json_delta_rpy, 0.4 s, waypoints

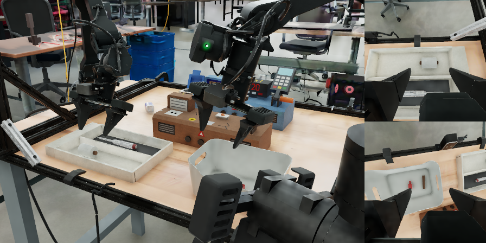R -239 -123 128, -15 21 -97, 18 97 18, 79. L -248 227 72, -50 1 -87, 1 100 0, 79. Camera -844 -372 426, 81 45 -38, 49 -87 -1

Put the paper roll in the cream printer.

{"right": {"rotation": {"roll": -0.1, "pitch": 0.0, "yaw": 0.0}, "grip": 1.00}, "left": {"position": {"x": -16.7, "y": 1.3, "z": -35.0}, "rotation": {"roll": 0.0, "pitch": -0.4, "yaw": 0.5}, "grip": 0.75}}
